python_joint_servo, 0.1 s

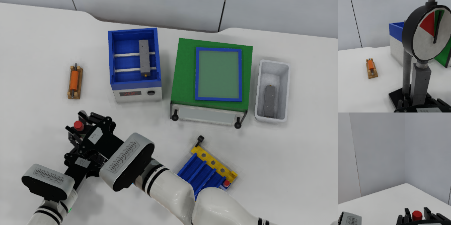R joints 38 121 -145 -86 -20 22 54, 333 209 223, 48 82 -29, 86 -50 1, 30. L joints 2 -94 160 80 83 -41 231, 326 211 43, 84 -20 -50, -24 -97 0, 33. Camera 115 3 1025, 31 4 -95, 12 -99 0
right.servo_j([0.656, 2.117, -2.535, -1.505, -0.344, 0.391, 0.943])
right.gripper.move(0.030)
left.servo_j([0.034, -1.643, 2.797, 1.400, 1.444, -0.712, 4.030])
left.gripper.move(0.033)

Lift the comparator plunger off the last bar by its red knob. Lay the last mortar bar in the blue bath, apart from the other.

right.servo_j([0.651, 2.122, -2.537, -1.504, -0.347, 0.393, 0.945])
left.servo_j([0.043, -1.650, 2.789, 1.393, 1.457, -0.709, 4.025])
left.gripper.move(0.034)
